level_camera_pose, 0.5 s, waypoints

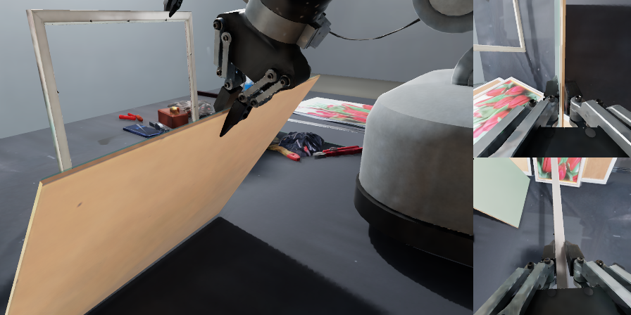R -166 1 992, -26 74 -62, -90 3 43, 14. L -15 113 385, -36 82 44, 71 55 -44, 7. Camera 383, 0 36 93, 100 0 0
R458500498474574438410503543014 L496528346464582544571555456007

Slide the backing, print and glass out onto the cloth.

R458500498474574438410503543000 L511546334444562555554578467000
